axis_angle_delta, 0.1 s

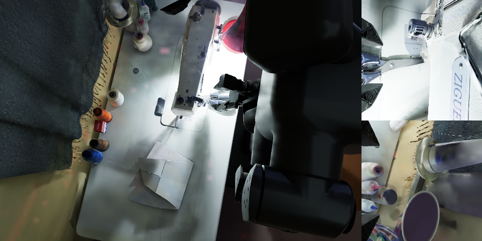R 370 -322 258, 77 25 -59, 30 -95 -1, 103. L 104 -75 60, 54 1 -84, 2 -100 0, 65. Camera 185 208 1141, 3 -15 -99, -98 -20 0

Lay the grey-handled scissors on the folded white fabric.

left position: 0.5 -0.3 -0.4; rotation: 0.00 -0.04 1.00 1.5; gripper: 6.5
